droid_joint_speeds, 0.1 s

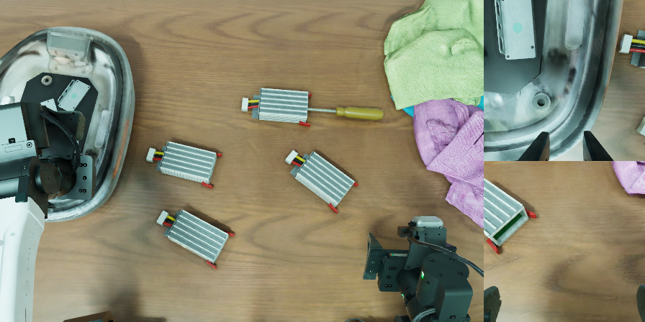R joints 4 0 11 -50 3 2, 174 -249 85, 77 -2 -63, -2 -100 1, 90. L joints 10 71 56 -54 5 13, 274 292 153, 37 0 -93, -2 -100 -1, 22. Camera 30 27 906, 33 -1 -94, 0 -100 1

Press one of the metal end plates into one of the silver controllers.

[0.00, 0.00, 0.00, 0.00, 0.00, 0.00, 0.00, 0.03, 1.04, 1.06, -0.57, -0.11, 0.01, 0.76]
